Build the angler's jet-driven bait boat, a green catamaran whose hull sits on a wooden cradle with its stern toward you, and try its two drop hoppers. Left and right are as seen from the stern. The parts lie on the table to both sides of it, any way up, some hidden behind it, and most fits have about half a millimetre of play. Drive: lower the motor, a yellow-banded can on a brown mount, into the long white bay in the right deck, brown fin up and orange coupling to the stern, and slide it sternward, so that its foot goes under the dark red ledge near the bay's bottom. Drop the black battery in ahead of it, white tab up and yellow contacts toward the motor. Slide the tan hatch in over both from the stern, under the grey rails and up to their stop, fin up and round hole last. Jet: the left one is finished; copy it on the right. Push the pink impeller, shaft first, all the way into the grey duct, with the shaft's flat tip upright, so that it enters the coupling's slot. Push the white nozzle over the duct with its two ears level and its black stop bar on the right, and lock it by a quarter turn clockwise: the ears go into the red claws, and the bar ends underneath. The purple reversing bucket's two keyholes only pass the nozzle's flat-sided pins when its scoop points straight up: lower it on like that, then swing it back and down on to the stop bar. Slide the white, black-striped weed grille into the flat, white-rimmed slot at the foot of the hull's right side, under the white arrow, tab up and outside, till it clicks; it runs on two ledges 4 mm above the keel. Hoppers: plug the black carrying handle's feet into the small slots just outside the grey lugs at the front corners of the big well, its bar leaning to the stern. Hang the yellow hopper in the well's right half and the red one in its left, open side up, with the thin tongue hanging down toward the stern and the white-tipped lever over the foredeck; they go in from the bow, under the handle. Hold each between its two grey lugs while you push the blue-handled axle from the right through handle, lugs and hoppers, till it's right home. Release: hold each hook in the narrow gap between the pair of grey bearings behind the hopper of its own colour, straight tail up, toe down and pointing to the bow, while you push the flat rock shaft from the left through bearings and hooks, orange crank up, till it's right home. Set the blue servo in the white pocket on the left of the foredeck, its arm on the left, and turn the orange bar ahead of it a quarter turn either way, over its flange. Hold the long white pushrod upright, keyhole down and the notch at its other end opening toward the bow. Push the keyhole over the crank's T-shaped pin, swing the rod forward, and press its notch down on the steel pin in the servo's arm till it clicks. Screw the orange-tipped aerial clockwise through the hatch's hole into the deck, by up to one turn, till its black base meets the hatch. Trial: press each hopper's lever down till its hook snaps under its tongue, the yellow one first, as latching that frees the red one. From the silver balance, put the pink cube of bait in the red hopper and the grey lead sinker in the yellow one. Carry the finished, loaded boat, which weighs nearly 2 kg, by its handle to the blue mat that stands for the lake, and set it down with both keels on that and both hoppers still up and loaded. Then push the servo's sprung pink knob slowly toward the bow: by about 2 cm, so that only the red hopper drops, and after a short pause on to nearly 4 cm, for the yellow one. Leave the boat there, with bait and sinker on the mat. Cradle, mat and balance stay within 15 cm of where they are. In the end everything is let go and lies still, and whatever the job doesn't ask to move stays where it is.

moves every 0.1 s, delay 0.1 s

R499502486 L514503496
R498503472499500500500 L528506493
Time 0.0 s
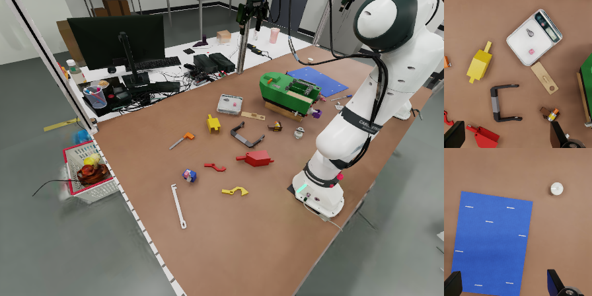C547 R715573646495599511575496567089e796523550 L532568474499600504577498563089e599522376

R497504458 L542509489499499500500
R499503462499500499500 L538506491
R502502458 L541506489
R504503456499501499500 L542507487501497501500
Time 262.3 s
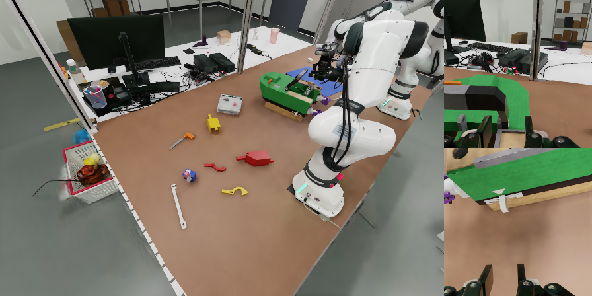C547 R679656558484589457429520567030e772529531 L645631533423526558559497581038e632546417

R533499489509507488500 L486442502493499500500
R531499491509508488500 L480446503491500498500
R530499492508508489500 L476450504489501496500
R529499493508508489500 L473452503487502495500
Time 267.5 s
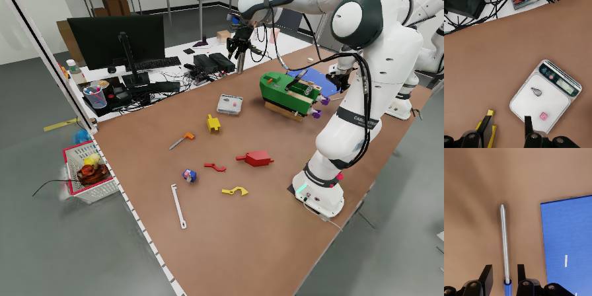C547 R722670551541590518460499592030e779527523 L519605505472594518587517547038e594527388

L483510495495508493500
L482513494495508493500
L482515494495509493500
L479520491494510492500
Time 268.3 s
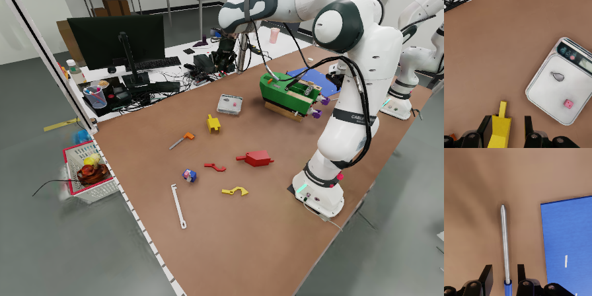C547 R722670551540590518460499592030e779527523 L503621495483598509591512539038e584532395

L489516496497508493500
L490519496497508493500
L490522495497508493500
L489527493497509492500
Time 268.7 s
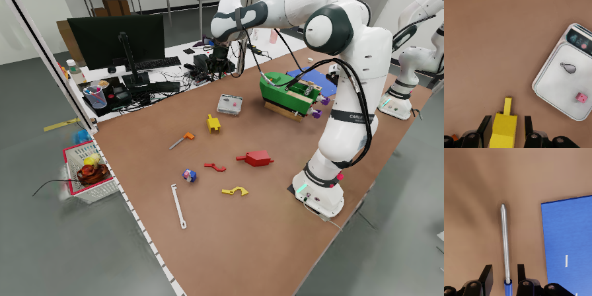C547 R722670551540590518460500592030e779527523 L498630491488599505593509536038e579535397

L493519496498508493500
L494522496498507493500
L495524496498507493500
L494529495498508493500
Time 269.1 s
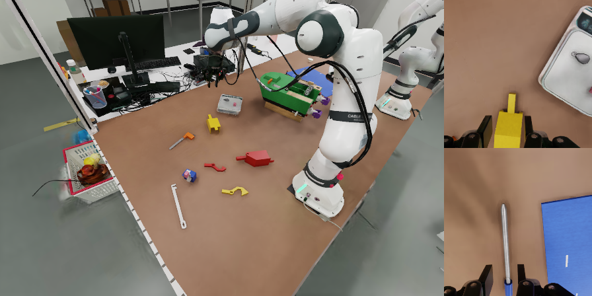C547 R723670551540590518460500592030e779527523 L494639487493600502594506533038e575539399

L497521498499507494500
L497524498500507495500
L498526499501506496500
L498529499502506496500
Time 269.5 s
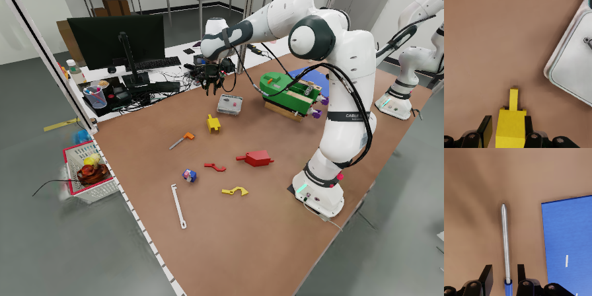C547 R722670551540590518460500592030e779527523 L492649483497600498595504531038e572542401

L499524500503506496500
L501522500503506497500
L503518500503505498500
L505514501503505498500
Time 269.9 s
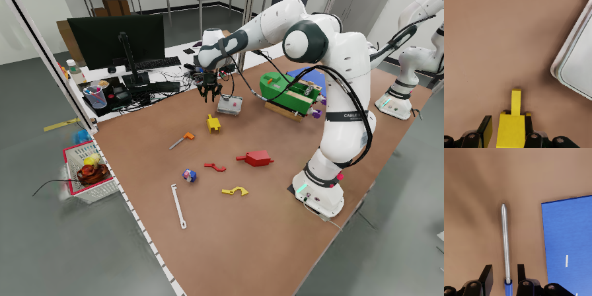C547 R722670551540590518460500592030e779527523 L490659480498600497595502530038e569545403

L506511502503505498500
L505508503503505498500
L504506503503505498500
L504504503503505498500
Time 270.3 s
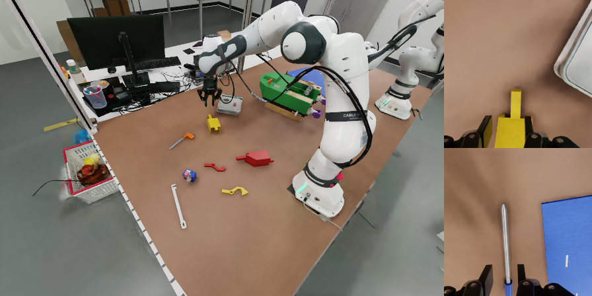C547 R722670551540590518460500592030e779527523 L491664479498600497596502529038e568546404

L504504503503504498500
L504504504503504498500
L504504504503504498500
L504501505503505498500
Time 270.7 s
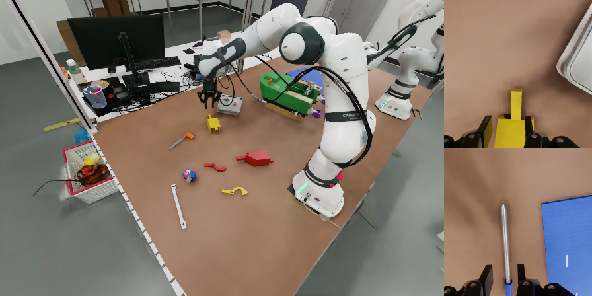C547 R722670551540590518460500592030e779527523 L491667478499600497596502530038e567547404

L504498506503505498500
L504496506503505499500
L504494507503504499500
L505494506503504498500
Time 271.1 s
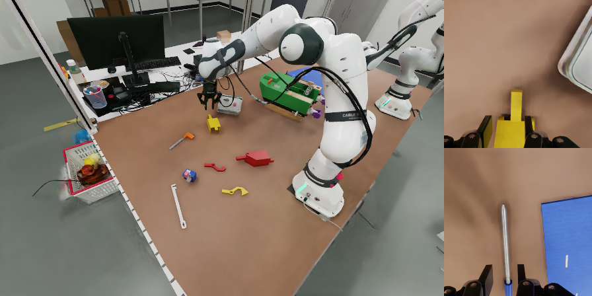C547 R722670551540590518460500592030e779527523 L491669478498600497596502529038e567547404

L505494506503504498500
L504494505503504499500
L503494504502503499500
L503494502
